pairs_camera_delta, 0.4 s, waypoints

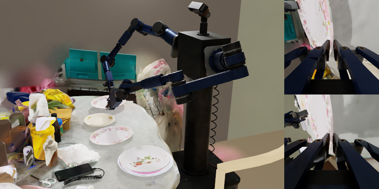R -204 4 2326, 26 83 -50, -14 54 83, 7. L -218 84 2109, -41 44 80, 26 90 -35, 9. Camera 851, 0 -94 -34

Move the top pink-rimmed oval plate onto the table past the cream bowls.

R: position x=-2 y=+10 z=+14 rotation rx=+0.5 ry=-0.4 rz=-0.3 grip=-7 | L: position x=+2 y=+10 z=+16 rotation rx=+0.2 ry=-0.3 rz=+0.1 grip=-9
